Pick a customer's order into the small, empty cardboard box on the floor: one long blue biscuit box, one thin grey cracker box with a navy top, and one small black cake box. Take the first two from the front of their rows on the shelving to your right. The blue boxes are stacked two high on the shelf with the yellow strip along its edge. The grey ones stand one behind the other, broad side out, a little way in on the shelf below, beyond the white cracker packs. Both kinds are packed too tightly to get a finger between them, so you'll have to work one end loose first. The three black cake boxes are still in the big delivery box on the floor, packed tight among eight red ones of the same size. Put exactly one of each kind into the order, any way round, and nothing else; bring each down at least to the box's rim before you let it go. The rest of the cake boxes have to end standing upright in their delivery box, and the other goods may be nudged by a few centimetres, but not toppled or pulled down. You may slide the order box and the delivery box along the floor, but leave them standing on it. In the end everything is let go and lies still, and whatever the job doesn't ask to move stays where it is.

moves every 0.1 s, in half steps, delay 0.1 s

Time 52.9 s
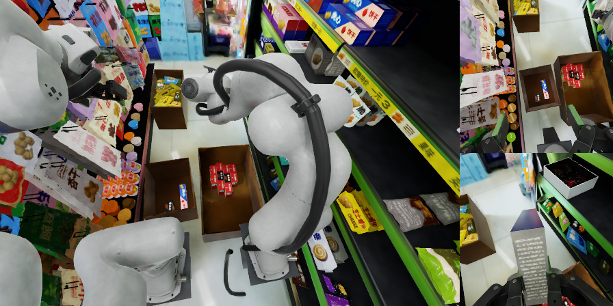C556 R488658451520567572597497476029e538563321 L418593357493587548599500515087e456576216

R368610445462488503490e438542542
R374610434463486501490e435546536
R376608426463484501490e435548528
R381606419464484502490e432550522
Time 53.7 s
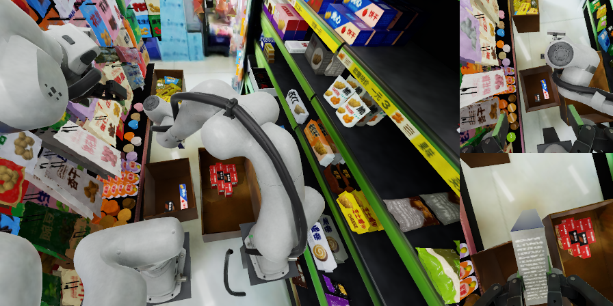C556 R437706417506595530600493502029e511583333 L418593357493587548599500515087e456576216

R419580409474486502490e442548492
R430572414479486503490e450544488
R440566421481488504490e456542487
R449558429483490503490e460538487
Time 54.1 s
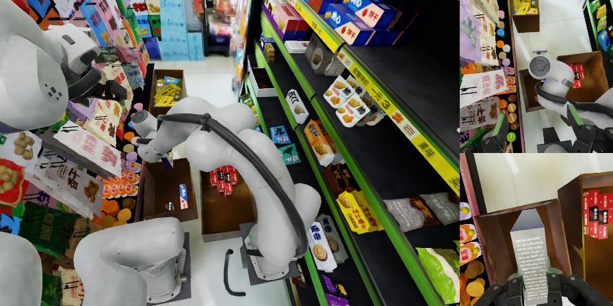C556 R421723396503599513599495514029e500592331 L418593357493587548599500515087e456576216

R455548438485492504490e467534488
R464540446489492502490e472530488
R472530459491494503490e478524490
R482520473494496501490e486516493
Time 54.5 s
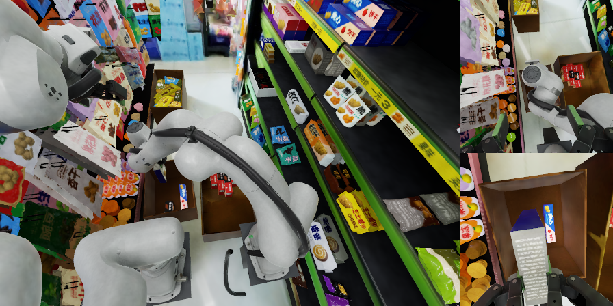C556 R413734382501600502598499521029e494599329 L418593357493587548599500515087e456576216

R489510488e492510497
R496502499e498504499
R497498505
R497496505
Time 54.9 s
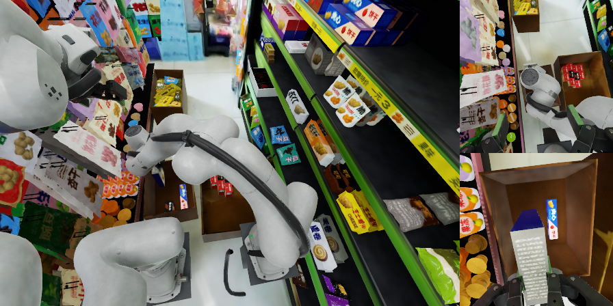C556 R411736379501600500597499522029e492601328 L418593357493587548599500515087e456576216

R498498503
hold
R499498504
R499498504
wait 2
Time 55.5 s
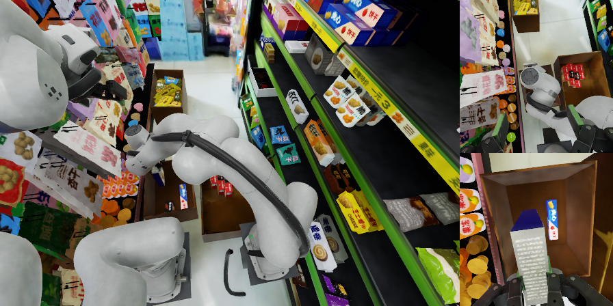C556 R411736379500600500598499522029e492601328 L418593357493587548599500515087e456576216

hold
R496508502e499508504
R488532507e490530510
R479566513e480564515
R473600518e472598520
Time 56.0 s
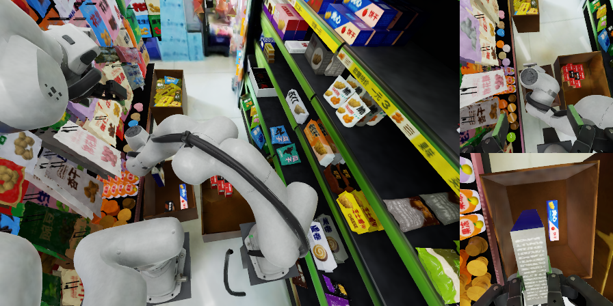C556 R410740380501600500598499522029e491606329 L418593357493587548599500515087e456576216

R473622518e472620517
R478636514e478636514
R487644508e488644507
R498646503e498646499
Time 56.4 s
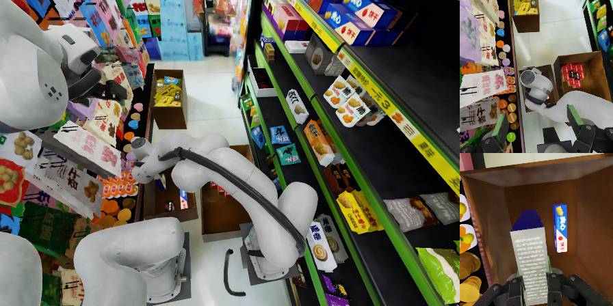C556 R407766382501600500598499522029e486629332 L418593357493587548599500515087e456576216

R507638497e507640493
R513622492e516626487
R515600488e520604485
R515574488e519578486
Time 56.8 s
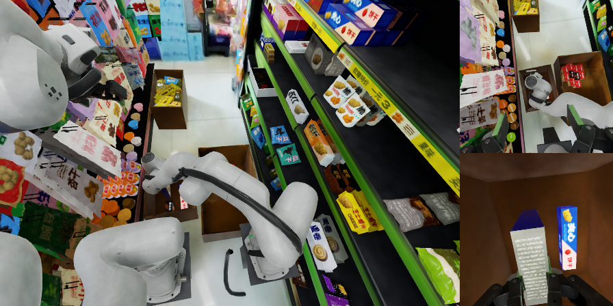C556 R410794380501600500598499522029e488655331 L418593357493587548599500515087e456576216

R509540494e513546492
R501510498e505516496
R496496502
R497496501
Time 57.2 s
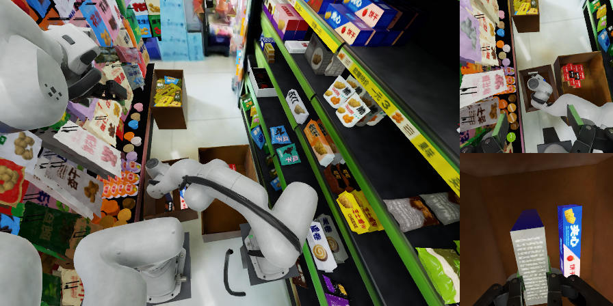C556 R411802379500600501598500522029e490665329 L418593357493587548599500515087e456576216

hold
hold
hold
R500506500
R500510500
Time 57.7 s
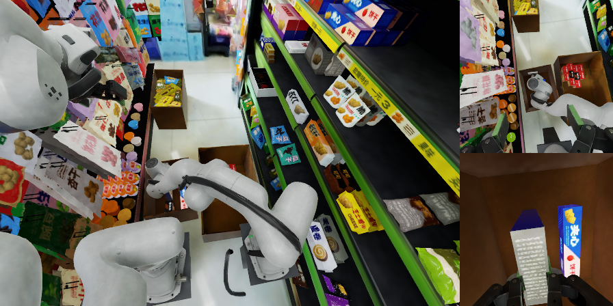C556 R411802379500600501598500522029e490665329 L418593357493587548599500515087e456576216

R500510500499500502528
R500504500499500502528
R500498500497500501528
R500498500500500500521
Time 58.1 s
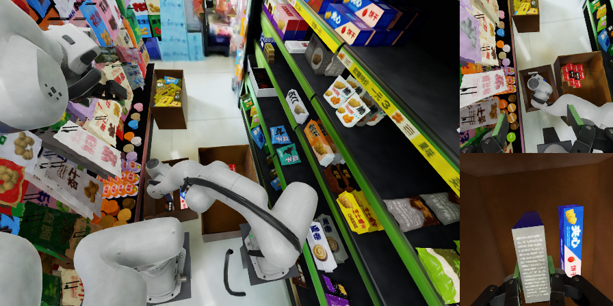C556 R411804379500600500598500522042e491666329 L418593357493587548599500515087e456576216

R499452497500500500511
R500404500
R506368499
R509374497
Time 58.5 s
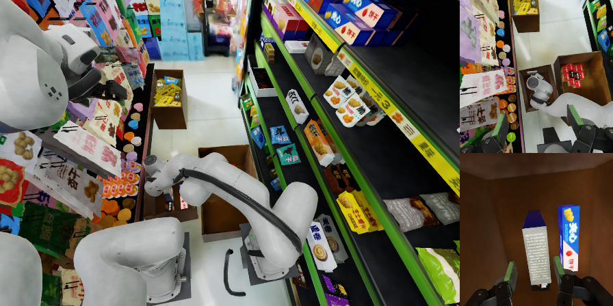C556 R410791380499600500598500522057e488652331 L418593357493587548599500515087e456576216

R509402497500500500506
R507408500500500500506
R505408503498500499529
R505410503498500499524
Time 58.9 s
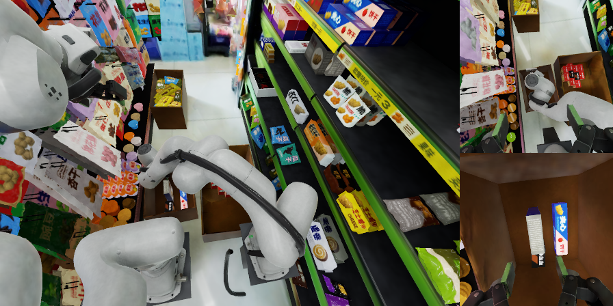C556 R410768380500600500598500522065e486628332 L418593357493587548599500515087e456576216

R504454501500500500521
R504490498500500500512
R504512498
R499506502
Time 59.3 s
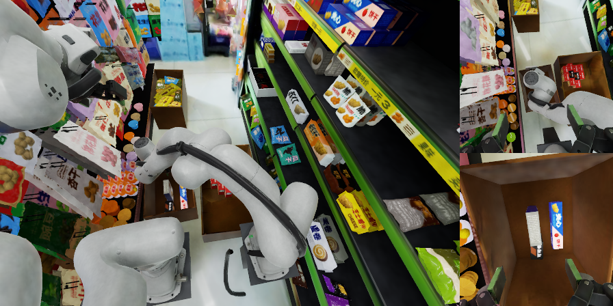C556 R411760380500600500598500522088e487619332 L418593357493587548599500515087e456576216

hold
hold
hold
hold
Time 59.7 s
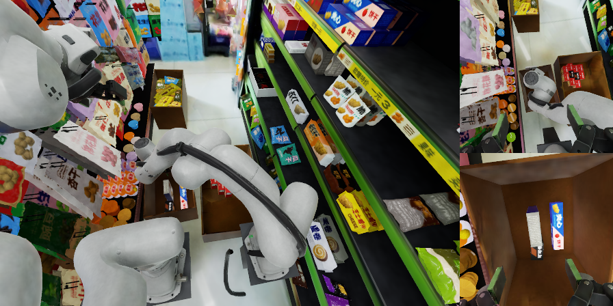C556 R411760381500600500598500522088e487620332 L418593357493587548599500515087e456576216

hold
hold
hold
hold
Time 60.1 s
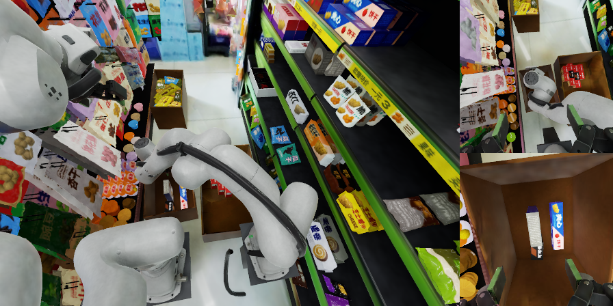C556 R411760381500600500598500522088e487620332 L418593357493587548599500515087e456576216

hold
hold
hold
hold
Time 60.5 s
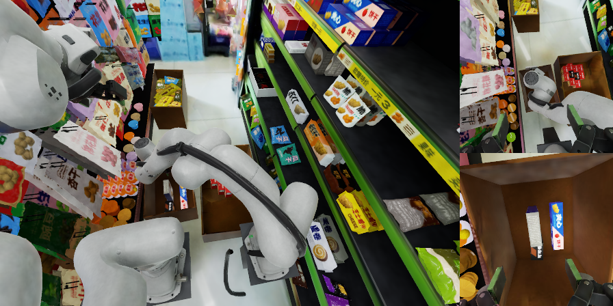C556 R411760381500600500598500522088e487620332 L418593357493587548599500515087e456576216

hold
hold
hold
hold
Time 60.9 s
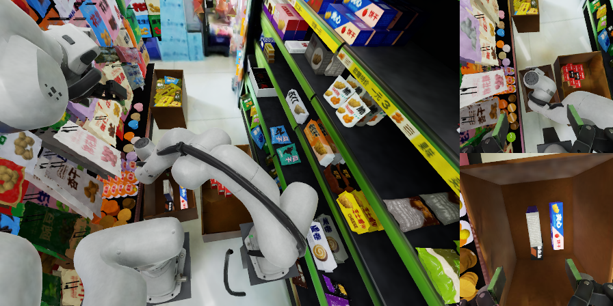C556 R411760381500600500598500522088e487620332 L418593357493587548599500515087e456576216

done
